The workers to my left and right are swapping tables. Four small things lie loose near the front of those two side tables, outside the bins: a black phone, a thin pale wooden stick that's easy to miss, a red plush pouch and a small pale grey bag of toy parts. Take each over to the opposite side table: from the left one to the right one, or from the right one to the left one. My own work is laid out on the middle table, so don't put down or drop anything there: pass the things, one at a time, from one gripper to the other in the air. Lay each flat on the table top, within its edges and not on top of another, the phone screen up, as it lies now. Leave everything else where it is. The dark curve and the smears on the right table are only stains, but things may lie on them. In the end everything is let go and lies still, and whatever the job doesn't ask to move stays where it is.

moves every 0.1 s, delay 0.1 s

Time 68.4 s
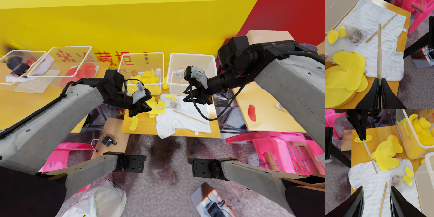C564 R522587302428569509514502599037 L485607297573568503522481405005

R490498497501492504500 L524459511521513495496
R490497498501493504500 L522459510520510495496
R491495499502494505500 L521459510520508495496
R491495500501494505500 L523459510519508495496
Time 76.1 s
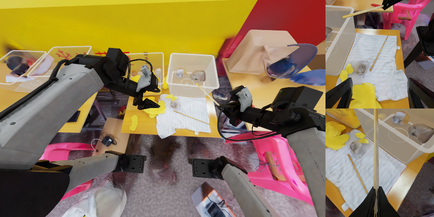C564 R566601297457564564583499556005 L496588301582558500500499400076

R542507497497528502495
R543507497497528502495
R543507496497528502495
R544508496497529503495
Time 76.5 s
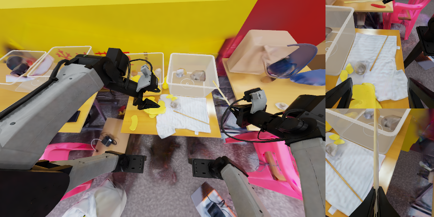C564 R579601297477564573595498532005 L496588301582558500500499400076

R544509495497529503495
R544509494497529503495
R545509494498530503495
R545510494498530503495
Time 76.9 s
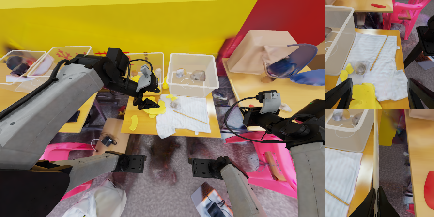C564 R592602296498563577600498504005 L496588301582558500500499400076

R545511493497531504495
R546512492497531504495
R548513492497531504495
R548515491497532504495
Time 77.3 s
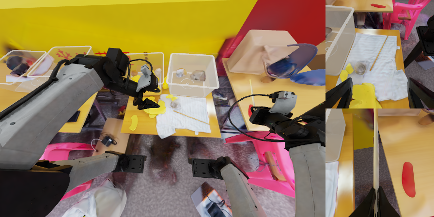C564 R605602296520562576597498477005 L496588301582558500500499400076

R547515490497532504495
R548516489497532504495
R549513488498533503495
R549512488498533502495
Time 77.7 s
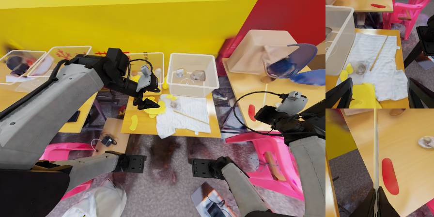C564 R618606295538564567587500451005 L496588301582558500500499400076

R550509489499533501495
R552505490500533500495
R553501491500533499495
R553498492501533497495
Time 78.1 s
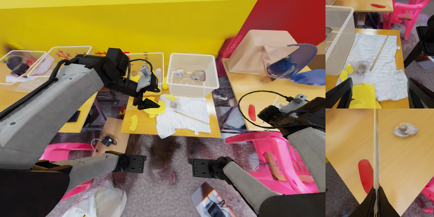C564 R630613293552568552570501428005 L496588301582558500500499400076

R553498492501533497495
R552499491501533497495
R552500492501533497495
R551501492501533496495
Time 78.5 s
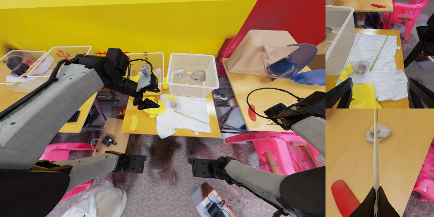C564 R643616292564569534546500411005 L496588301582558500500499400076

R550503491501533495495
R549504491501533495495
R547507491502529495495
R545509491501524495495
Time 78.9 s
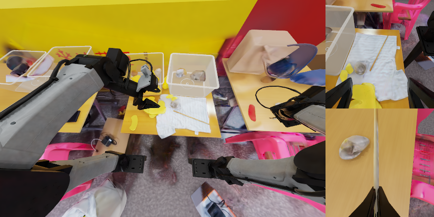C564 R656620292572568514520499402005 L496588301582558500500499400076

R533507490501518496495
R528508491501512496495
R524508494501508496495
R523511494500507496495
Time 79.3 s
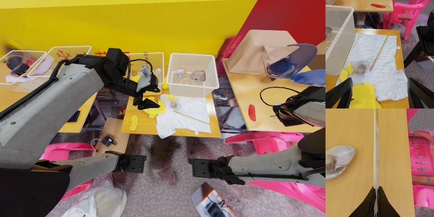C564 R664624291573568504506499400005 L496588301582558500500499400076

R518509494499506497495
R514508495499505498495
R513506495500504497495
R512507495500504497495
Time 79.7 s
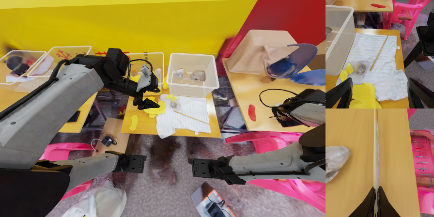C564 R666628291574567503505499400005 L496588301582558500500499400076

R510510494499504498495
R508514493498504499495
R506516492498504500495
R505516491497504500495
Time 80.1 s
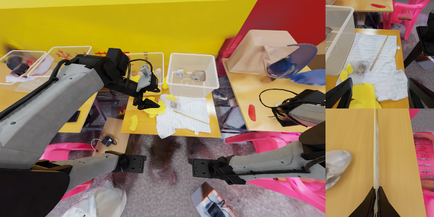C564 R668629292575566504505501400005 L496588301582558500500499400076

R505514490497504500495
R504512490497504500495
R504511489497504500495
R504510489497504500495
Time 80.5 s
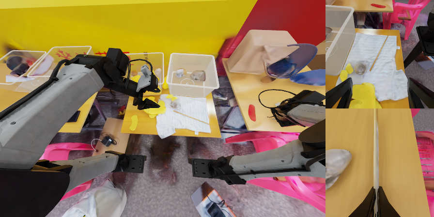C564 R668630292576565504505501400005 L496588301582558500500499400076

R503510489497504500495
R503511489497504500495
R502509490497503501495
R501509492498503501495
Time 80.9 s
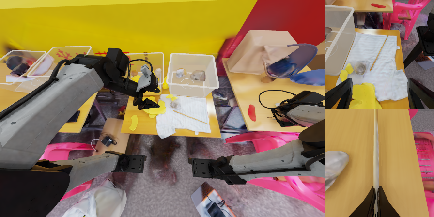C564 R669631291576564503503501400005 L496588301582558500500499400076

R500508494498502502495
R498509496498501502523
R498508497499500502523
R498508498499500503515
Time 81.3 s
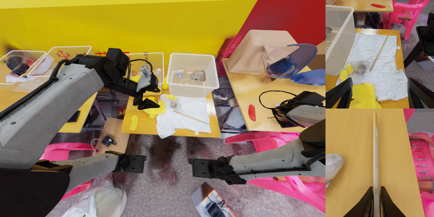C564 R670631289577563500500499400019 L496588301582558500500499400076

R496508503500498503500
R496507503500498503500
R496507503500498503500
R497507503500498502500
R497506503500498502500
R497506503499498502500
R496507502499498502500
R497506503500498502500
R497506503499498502500
R497506502499498502500
R497506503
R497506503
R497506503
R497506503
R497506503
R497506503500498502500
R497482503502498497500
R497458503505498492500
R498439505507499489500
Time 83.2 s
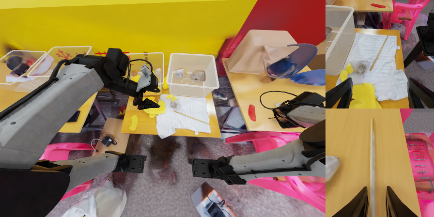C564 R671631289577563499499500400027 L496588301582558500500499400076

R500420510508500485500
R505424512509501485520
R508426522507506486520
R510428531506510487510
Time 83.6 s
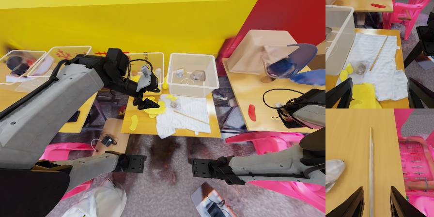C564 R668623287578563499498500400042 L496588301582558500500499400076

R511434530507509486521
R512448532506514488521
R510461533503518493509
R511466541504520492509
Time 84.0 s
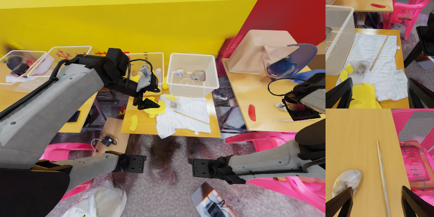C564 R669614296578562490490496401067 L496588301582558500500499400076

R511465540507519489509
R511465533509518487500
R510464522510514487500
R509466519509511487500
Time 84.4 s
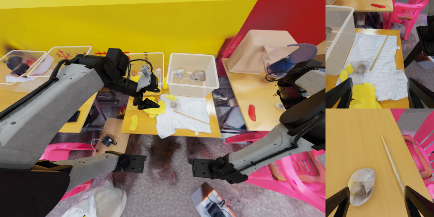C564 R671616306573563474475490404075 L496588301582558500500499400076

R507468518508510489500
R506471520507508489500
R505473520507507489500
R504473518507506490500
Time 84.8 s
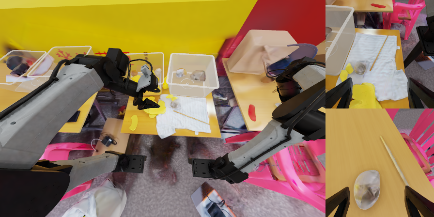C564 R672617308571562467466490407075 L496588301582558500500499400076

R505471518507505490500
R505471518507505490500
R504472518506505490500
R503472516506503490500
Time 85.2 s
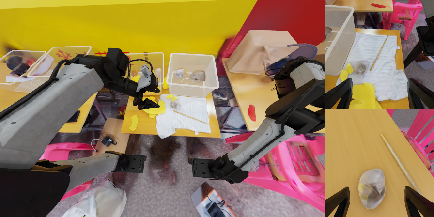C564 R672618311569562464461490409075 L496588301582558500500499400076

R503471514507502490500
R503469511506501490500
R503468510506500490500
R503469510505500491500
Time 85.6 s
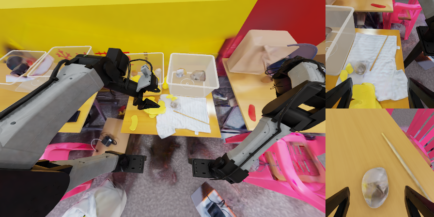C564 R673619312569562462459491409075 L496588301582558500500499400076

R502470509505500492500
R502472508505500492500
R500480504503500495500
R501484502503500496500
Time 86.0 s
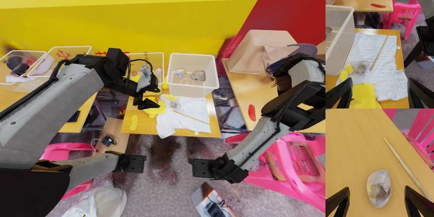C564 R673615314572559464458494409075 L496588301582558500500499400076

R501485501503500497500
R501486501503500498500
R500488500
R500492500
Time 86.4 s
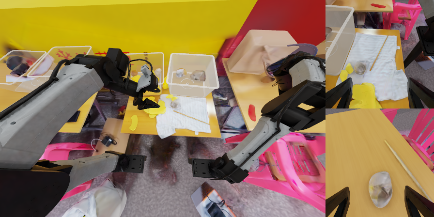C564 R673613315573558464458496409075 L496588301582558500500499400076

R500496500
hold
R500502500
R500502500
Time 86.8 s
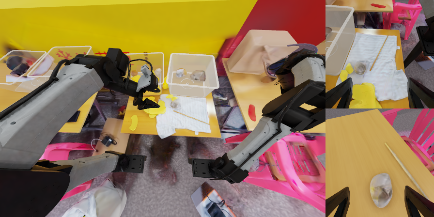C564 R673611315574558465458498409075 L496588301582558500500499400076

R500502500
R500502500
R500502500
R500502500
R500502500
R500502500
hold
R501516496501500499500
R503530493502499498500
R500540486499499499500
R498533485496499501500
R498528485494499503500
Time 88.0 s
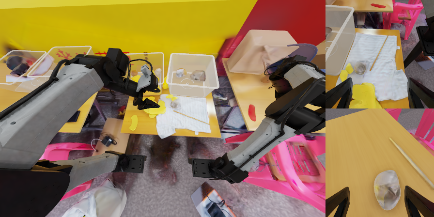C564 R674619315577556469459506409075 L496588301582558500500499400076

R500522487495500503500
R501520489496500503500
R501521490496500504500
R500523490495500504500
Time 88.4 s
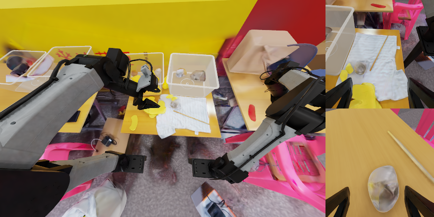C564 R674624314577556469460504409075 L496588301582558500500499400076

R499525490495500504500
R499527490495500505500
R499529489494500505500
R499531489494500505500
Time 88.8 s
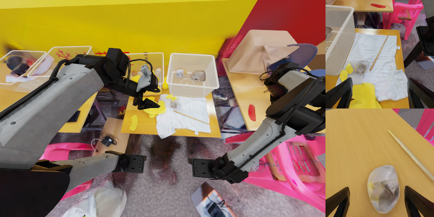C564 R674624314577556469460505409075 L496588301582558500500499400076

R499533489494500505500
R498532489494500506500
R498530489493500506500
R498529489493500505500
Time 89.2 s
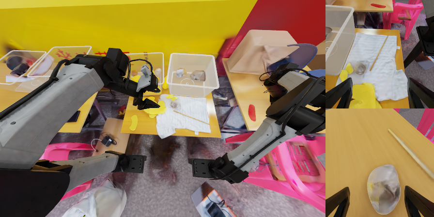C564 R674625314577556470460505409075 L496588301582558500500499400076

R498529489493500505500
R498529489493500505500
R498529489493500505500
R499525491495500505500
R499517495497500503500
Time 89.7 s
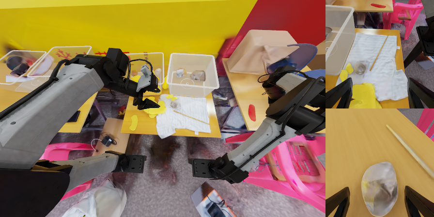C564 R674629312575557467460501408075 L496588301582558500500499400076

R499507498
R499507498
R499507498
R498507499
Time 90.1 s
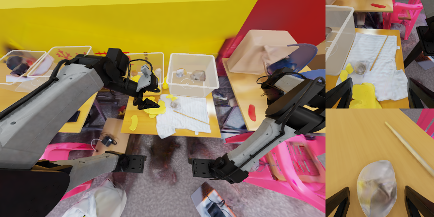C564 R674631312575557467460500408075 L496588301582558500500499400076

R498507498
R498507499
R498507499
R498506499
R498506499
R498506499
R498506499
R498506499
R498506499499500502460
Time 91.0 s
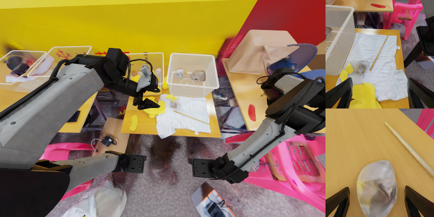C564 R674631312575557467460500409075 L496588301582558500500499400076

R498506499499500502460
R499505500500500502480
R499505500500500502493
R499505500500500502493
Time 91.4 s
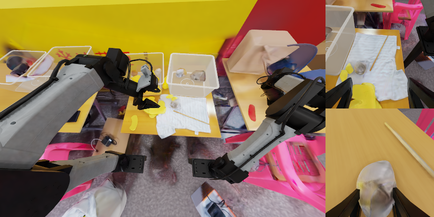C564 R674631312576556466459500409041 L496588301582558500500499400076

R499505500500500502494
R499505500
R499504500
R499504500
R499504500
R499504500
R499504500
R499504500
R499504500
R499504500
R499504500
R499504500
R499504500
R499504500
R499480501503500498505
R499456501505500494500
R497437499508498491500
R496419500511496487500
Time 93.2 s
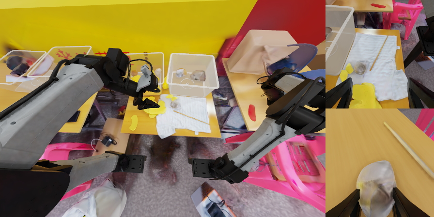C564 R673631311575557466460499408041 L496588301582558500500499400076

R500421503511497486500
R504427505509499486500
R496432500508494487500
R487434494508488488500
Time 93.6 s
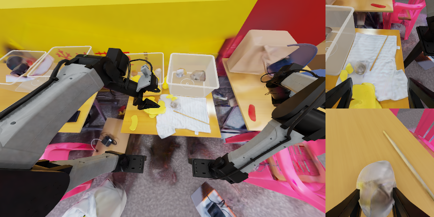C564 R672623310577558472464504407041 L496588301582558500500499400076

R477431490507481490500
R485431495506485490500
R482438495504483491500
R477447494504480492500
